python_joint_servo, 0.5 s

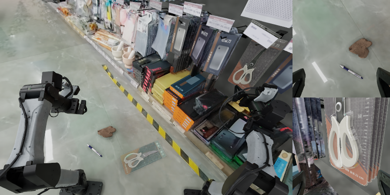R joints -35 76 61 22 -34 7, 394 -473 405, 99 -1 12, -1 -100 -4, 98. L joints 14 78 98 -84 5 11, 277 362 300, 44 1 -90, 2 -100 0, 98. Camera -114 -3 821, 70 3 -72, 7 -100 3
right.servo_j([-0.618, 1.319, 1.071, 0.390, -0.601, 0.117])
right.gripper.move(0.098)
left.servo_j([0.239, 1.360, 1.710, -1.466, 0.092, 0.200])
left.gripper.move(0.098)

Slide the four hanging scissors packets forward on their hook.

right.servo_j([-0.707, 1.514, 1.288, 0.479, -0.826, 0.196])
